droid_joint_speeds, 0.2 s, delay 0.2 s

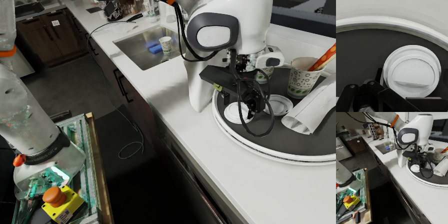R joints 24 30 -41 -116 28 137 -46, 578 -157 39, 0 -1 -100, -20 98 -1, 88. Camera 258 -495 473, 20 71 -67, 90 -40 -16

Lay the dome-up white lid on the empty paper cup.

[-0.02, -0.02, 0.03, -0.01, -0.04, 0.03, 0.02, 0.04]
